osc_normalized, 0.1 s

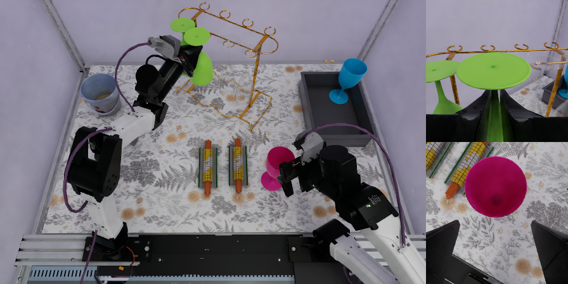R 181 -203 180, 71 41 -57, 50 -87 0, 90. L 507 66 330, 75 -57 35, -60 -80 0, 11. Camera -173 11 945, 50 1 -86, 1 -100 -1

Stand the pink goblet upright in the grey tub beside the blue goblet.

[0.035, 0.020, -0.034, 0.000, 0.000, 0.000, -1.00, 0.016, -0.005, -0.001, 0.008, -0.002, 0.002, 1.00]
